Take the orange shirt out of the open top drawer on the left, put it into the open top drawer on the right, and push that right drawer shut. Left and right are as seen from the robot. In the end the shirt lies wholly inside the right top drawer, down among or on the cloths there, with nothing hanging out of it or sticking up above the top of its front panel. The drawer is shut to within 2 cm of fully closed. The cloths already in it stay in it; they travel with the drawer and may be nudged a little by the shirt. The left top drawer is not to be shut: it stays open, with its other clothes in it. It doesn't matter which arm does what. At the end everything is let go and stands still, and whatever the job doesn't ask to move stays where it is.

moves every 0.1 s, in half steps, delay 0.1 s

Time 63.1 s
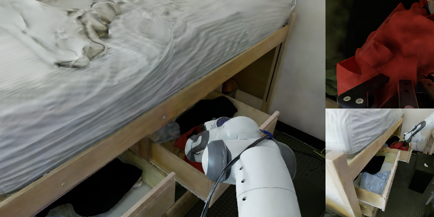C537 R555746494497590543446535423000e552624371

R506406474
R505384465
R506376455
R507382435503500503500
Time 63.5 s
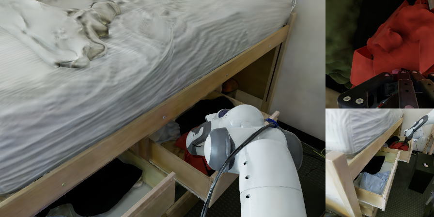C537 R556734493497590543446535424000e553613370

R507390415503500505500
R511414382505498512500
R516430355506498518500
R521446333509496523500
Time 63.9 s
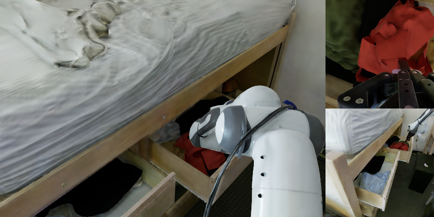C537 R556719484493589545444534424000e559595364

R524454323510496526500
R526460327511496525500
R525462337512498523500
R520468366510498519500
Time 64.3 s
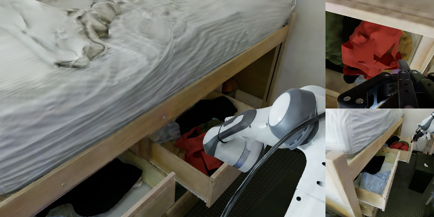C537 R559713460479585547441528424000e579583351

R514474395510500516500
R508480440508502509500
R505486475507504504500
R502490501507504501500
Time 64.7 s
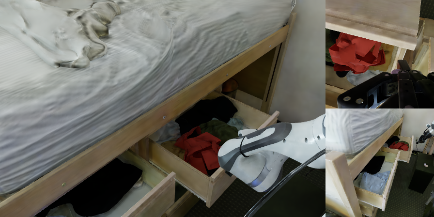C537 R561710443471582549441524423000e595580338

R503492513506504499500
R507492516506504499500
R514494517507506498500
R514496514504504498500
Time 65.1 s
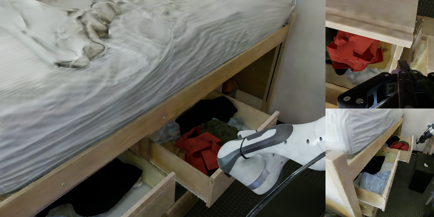C537 R560709442470582550441525424000e595580337

R510500510
R508504506
R505504507
R503502505
